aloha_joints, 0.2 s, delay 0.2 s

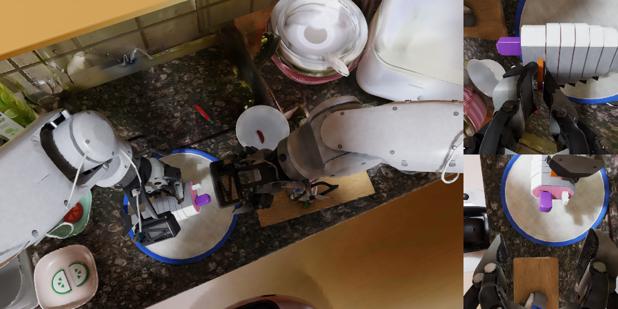R joints 44 -46 -50 -114 -3 -23 15, 382 -57 173, 11 67 -74, 99 -10 5, 83. L joints -30 -71 42 -79 108 -15 55, 425 40 140, -20 -41 -89, 10 90 -43, 5. Camera 238 -5 812, 31 -12 -94, -35 -94 0
[-0.527, -1.239, 0.740, -1.372, 1.877, -0.259, 0.956, 0.05, 0.765, -0.804, -0.870, -1.985, -0.048, -0.403, 0.256, 0.69]

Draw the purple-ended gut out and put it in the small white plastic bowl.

[-0.527, -1.239, 0.740, -1.372, 1.877, -0.259, 0.956, 0.00, 0.709, -0.827, -0.852, -1.950, 0.001, -0.390, 0.227, 0.70]
